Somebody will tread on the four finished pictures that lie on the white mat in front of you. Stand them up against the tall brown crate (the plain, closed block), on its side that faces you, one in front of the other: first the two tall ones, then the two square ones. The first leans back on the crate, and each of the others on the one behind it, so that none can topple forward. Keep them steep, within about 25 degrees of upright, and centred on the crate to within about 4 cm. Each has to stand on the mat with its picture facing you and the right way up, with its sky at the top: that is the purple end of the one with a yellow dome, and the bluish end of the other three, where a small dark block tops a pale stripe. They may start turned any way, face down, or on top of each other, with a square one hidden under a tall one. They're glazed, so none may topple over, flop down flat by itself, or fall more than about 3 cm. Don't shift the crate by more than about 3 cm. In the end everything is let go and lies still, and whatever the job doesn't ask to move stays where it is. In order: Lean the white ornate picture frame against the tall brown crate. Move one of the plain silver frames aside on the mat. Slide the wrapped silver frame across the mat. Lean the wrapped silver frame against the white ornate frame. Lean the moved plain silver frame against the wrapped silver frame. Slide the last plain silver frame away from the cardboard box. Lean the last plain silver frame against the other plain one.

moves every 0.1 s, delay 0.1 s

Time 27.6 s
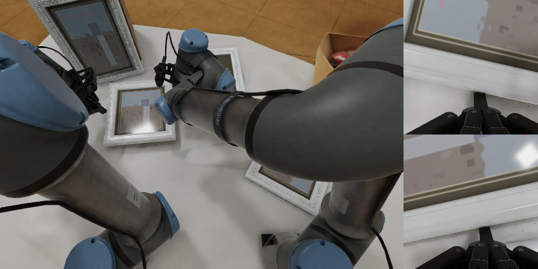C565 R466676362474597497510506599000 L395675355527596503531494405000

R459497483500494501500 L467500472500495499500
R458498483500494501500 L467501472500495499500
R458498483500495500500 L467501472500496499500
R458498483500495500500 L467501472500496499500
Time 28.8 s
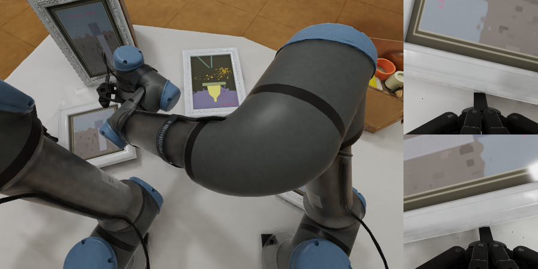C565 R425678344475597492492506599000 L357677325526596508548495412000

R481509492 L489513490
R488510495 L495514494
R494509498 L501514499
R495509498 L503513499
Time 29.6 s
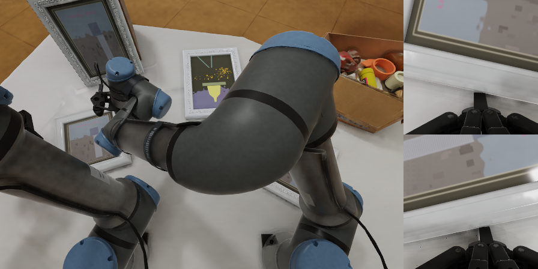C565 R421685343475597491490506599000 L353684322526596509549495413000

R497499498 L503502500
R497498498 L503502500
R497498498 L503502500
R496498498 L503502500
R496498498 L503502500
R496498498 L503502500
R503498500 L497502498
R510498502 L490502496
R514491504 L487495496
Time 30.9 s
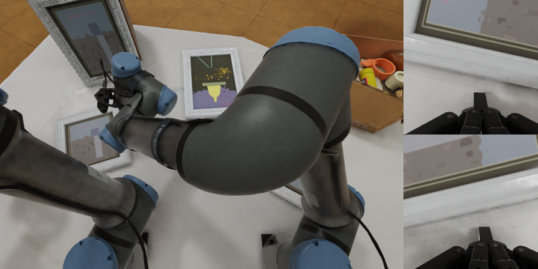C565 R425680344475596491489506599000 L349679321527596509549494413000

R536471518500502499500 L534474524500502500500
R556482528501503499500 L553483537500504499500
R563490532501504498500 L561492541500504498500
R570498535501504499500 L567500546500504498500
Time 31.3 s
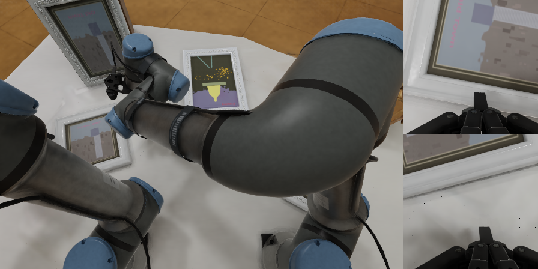C565 R439671351476597492492506599000 L362671330528596508547494412000

R569500535500504498500 L566502545501504499500
R569502534500504499500 L566503545501504499500
R568502535500504499500 L567504545501504498500
R569502534501505499500 L567504546500504498500
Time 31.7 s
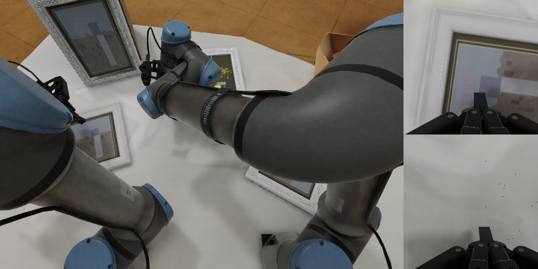C565 R464672364477597494497506600000 L386671346530595507542494409000

R569502534501504498500 L566504546500504498500
R569501534501504498500 L566504545500504498500
R568501535500504498500 L566504545500504498500
R568503535500504498500 L566504545500504498500
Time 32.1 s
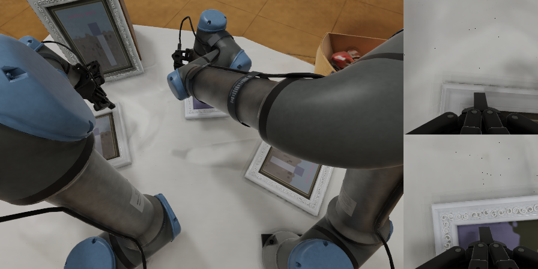C565 R492672378479598496503505600000 L414673365533594506536493407000

R568503534500504498500 L566504546500504498500
R568503534500504499500 L567504545500504498500
R567503534500504499500 L567504545500504499500
R568503535500504499500 L567504545500504499500
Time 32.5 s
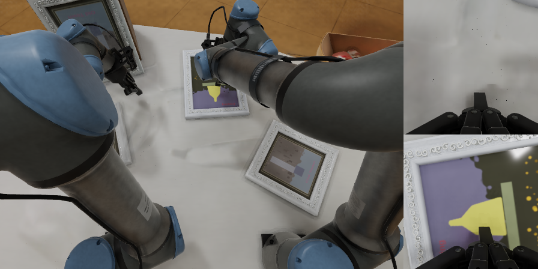C565 R517674390481598497508505600000 L438673382535594504531492405000

R568503534500504498500 L566505546500504498500
R562503532500504498500 L561504542500504498500
R556503528500504498500 L556505537500503498500
R540502520 L540503525
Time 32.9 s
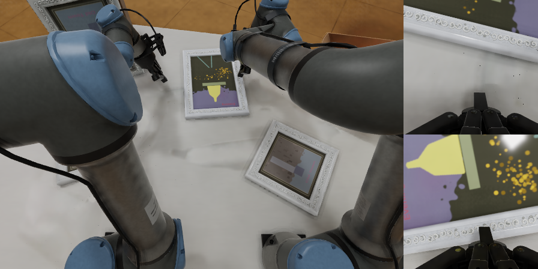C565 R539675402483599498513505599000 L461674398537593503526492404000

R528501513 L527503517
R512501506 L511502507
R506500503 L505502503
L501502500
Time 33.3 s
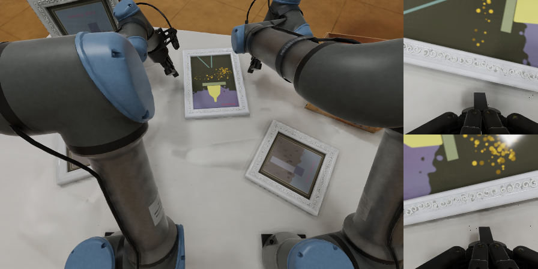C565 R546675405483599498514505599000 L467675402537593503526492404000

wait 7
R500504500 L500504500
R500507500 L500507500
R500510500 L500510499
R500511499 L500511499
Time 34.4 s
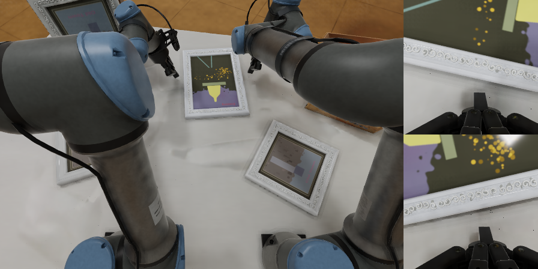C565 R547677406483599498514504599000 L467677402537593503526492404000

R500508499 L500508499
R500508499 L500508499
R500509500 L500509499
R500508500 L500508499
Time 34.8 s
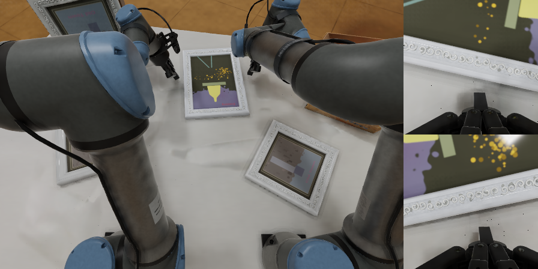C565 R547680406483599498514504599000 L467680402537593503526492404000

R500507499 L500507499
R500507499 L500507499
R499508499 L500508499
R499508500 L501508499
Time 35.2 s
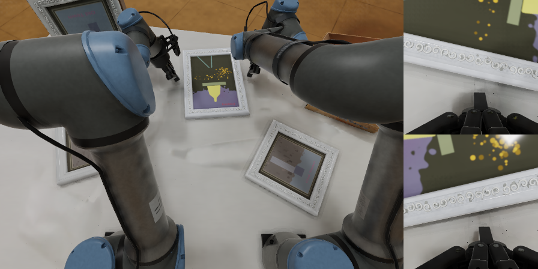C565 R547682406483599498514504599000 L467682402537593503526492404000

R497507499 L503507499
R495507499 L505507499
R492506498 L507505500
R491505499 L508504500
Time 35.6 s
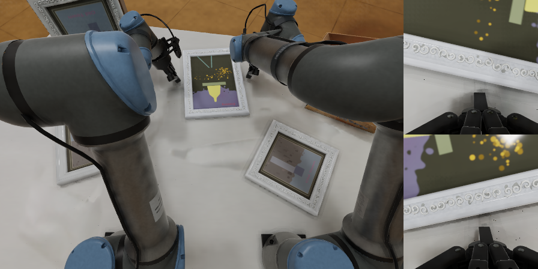C565 R545684406483599498514504599000 L469685402537593503526492404000

R491503499 L508503500
R491502499 L507501500
R493501499 L505501500
R495501499 L504500500
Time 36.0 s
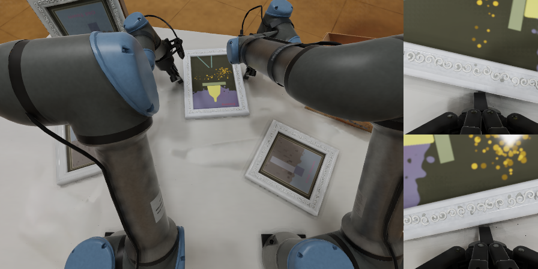C565 R543685405483599498515504599000 L471685402537593502526492404000

R497500499 L502500500
R497500499
R497500499
R497500499
R497500499
R497500499
R497500499
R497500499
R496497499 L502496500
R495493499 L503492499
R494490499500498500500 L502489495500499500500
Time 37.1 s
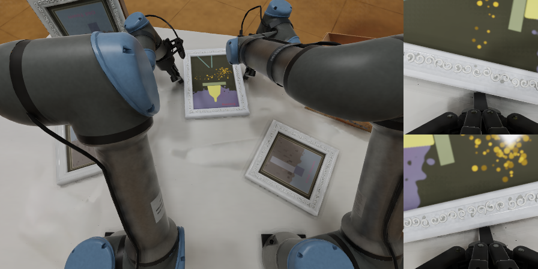C565 R543685405484599497515505599000 L472685402537593502526492404000

R492487501501496500500 L501487491500497500500
R488490501501491501500 L498492478500492500500
R484493501501487501500 L496495470501488499500
R480496500500483501500 L495497460501484499500
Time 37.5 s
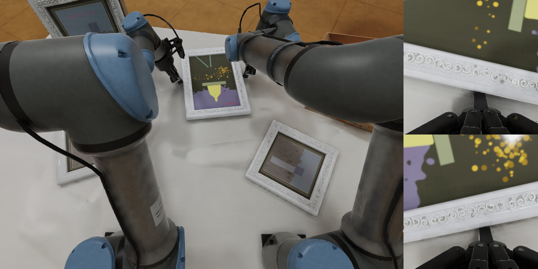C565 R541682405484599497506504600000 L470683395536593505535492407000

R479499499500481501500 L496496458501482499500
R477500499500480501500 L498496455500481499500
R475500498500480501500 L498497456500481500500
R472500497500480500500 L499497456500481500500
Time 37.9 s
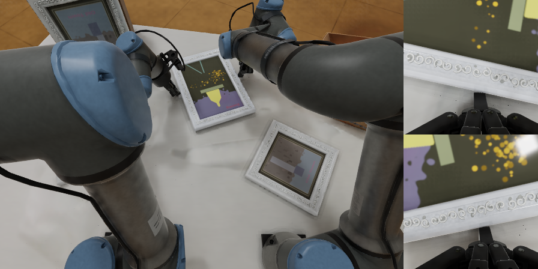C565 R536682405485599494485504599000 L469682381535593513553491416000

R471500496500480500500 L500497456501480500500
R469500495500479501500 L502497456501480499500
R468500494499479501500 L503496457501480500500
R466500492499479501500 L504496457501480500500
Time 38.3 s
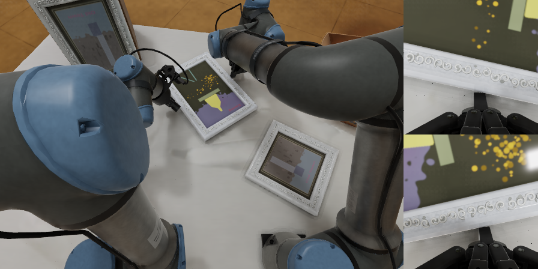C565 R526682404488599490458504591000 L468682362530593522575491434000

R465500491499479500500 L506496457501479500500
R463501489500478500500 L508497457501479499500
R461501488500477500500 L509497458501478500500
R459501485499476501500 L510497458501477500500
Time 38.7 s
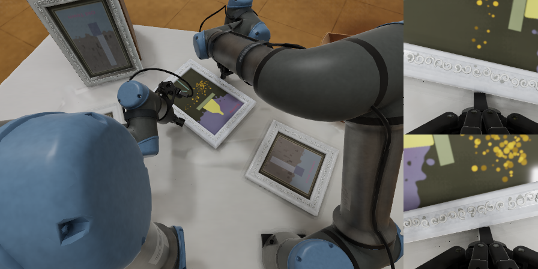C565 R516682402491599488438504578000 L470682348524593528588491454000

R457501483499476501500 L511496459502476500500
R456501480499476500500 L512496461502477500500
R455501479499476500500 L513496462502477500500
R456501476499476500500 L514496465501477500500
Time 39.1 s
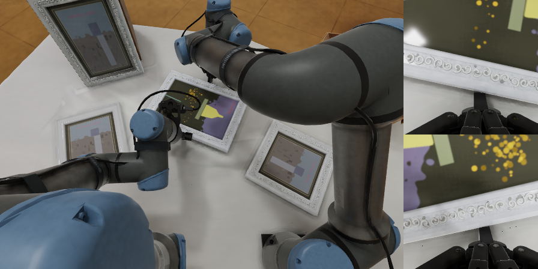C565 R502682397494599485418504556000 L474682332514593534598492482000

R456500475499476500500 L514496468501477500500
R459501473499477500500 L514497472501478500500
R459499472499478500500 L514496474502478500500
R460499471499479500500 L514496477502479500500
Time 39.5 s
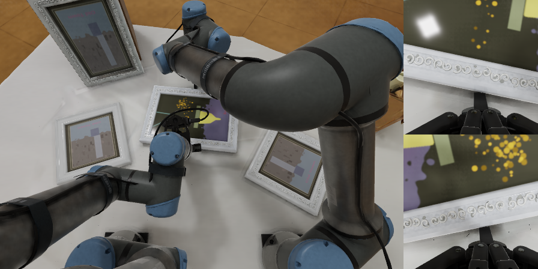C565 R485682389500599484404504527000 L480682317502593536599492514000

R461500469499479500500 L513496478502479500500
R464500469499480500500 L512497481501480500500
R467500470499481500500 L511496484502481500500
R474500476500485500500 L508497490501486500500
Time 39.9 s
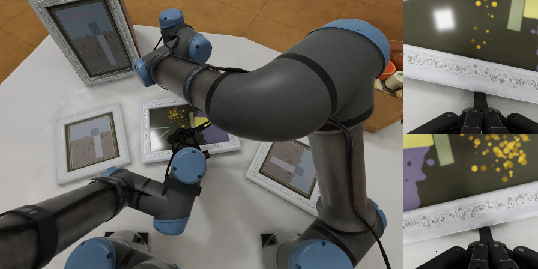C565 R471682379503599484400504502000 L484682309493593536592492538000

R481501480500489500500 L506498493501489500500
R489502487500493500500 L503500498501493500500
R491504489499495499500 L502502499502495500500
R496506493 L500504502
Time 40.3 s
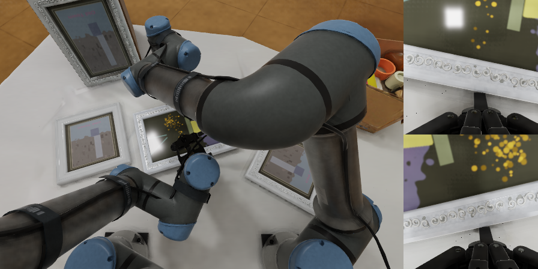C565 R466682375505599485401504490000 L486683306489593535588492548000

R498509494 L499506502
R500507496 L499503503
R500505496 L499500502
R500502496 L499497503
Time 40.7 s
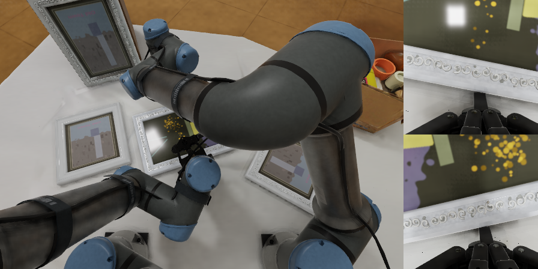C565 R465684374506599485401504490000 L487685306489593535587492548000

R500502496 L499497503
R500501496 L499498503
R500501496 L499498503
R500501496 L499498503
R500501496 L499497503
R500501496 L499497503
R498501503 L501497496
R496501509 L503498490
R495495513 L504492486
R496488512 L503487487
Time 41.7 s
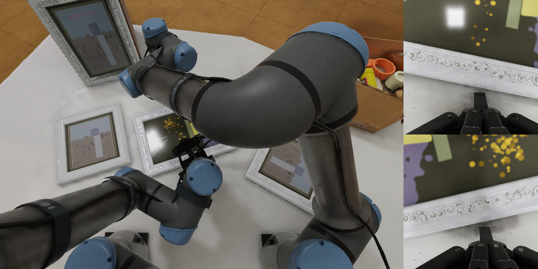C565 R464684377506599484401504489000 L488684303489593536587492548000

R500478508500502500500 L499476492500501500500
R503472504500503500500 L496471497500503500500
R522470505500516500500 L478469497499516500500
R537471508499527501500 L462473495499527500500
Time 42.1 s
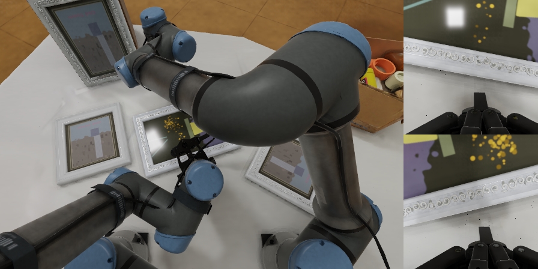C565 R465677379506599484400505493000 L487676301490593536589492545000

R560482503499543500500 L450484498498535500500
R541491499499530500500 L459493502500529500500
R549497494499535500500 L460499506499529500500
R527498497499520501500 L464500505500526500500
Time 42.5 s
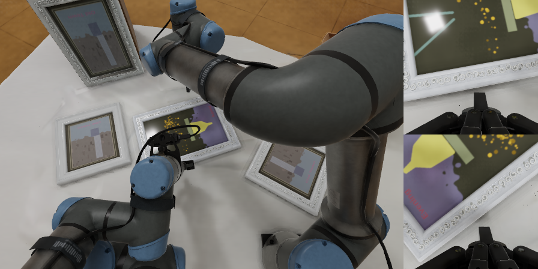C565 R483671380498598482407505536000 L470670301506593535600492505000

R547500484499536501500 L460501513499530501500
R524500488500521501500 L466501515500526500500
R545501477499536500500 L461502522499532501500
R524500488500520500500 L469501517500526500500
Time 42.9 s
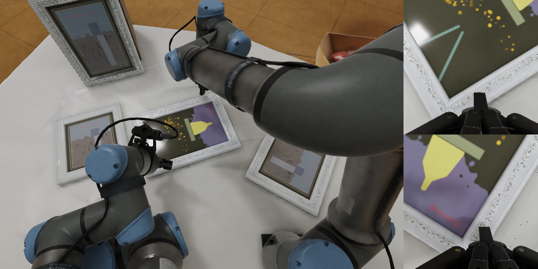C565 R496672375491598483426505567000 L456671307517594530595492469000

R539501469499535501500 L461503532499537501500
R538501460500540502500 L458503545499544501500
R546502437499556502500 L458505564498556501500
R536502432499556501500 L468504569499556501500
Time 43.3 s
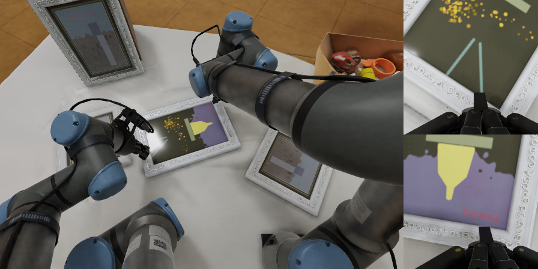C565 R512673360482598489470505595000 L441672322529594516565493424000

R519503425499556502500 L484505574499556502500
R508503423500556502500 L493505575500556502500
R492502427501554502500 L512505574500556502500
R491501453501535501500 L511503546500536501500
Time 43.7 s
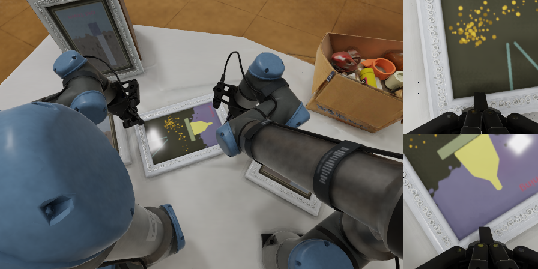C565 R516674332477597504540505591000 L438673350530595494499493400000

R485501457501533501500 L519503545500536501500
R490501471500522501500 L509501524500520501500
R478501460500532501500 L527502541501536501500
R481501475501523501500 L519502518500520501500
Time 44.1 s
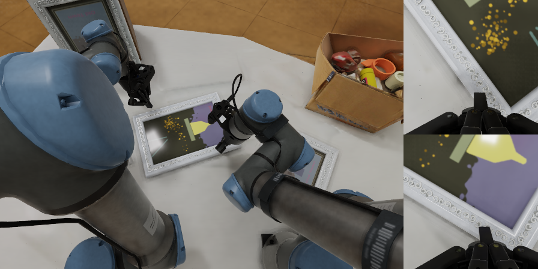C565 R512674320479597512567506574000 L444674362526595484467493406000

R471502465501532501500 L534502538501537501500
R480501475501524501500 L518502519500520501500
R466502470501532501500 L534502527501532500500
R460502472501536501500 L538503519500532500500
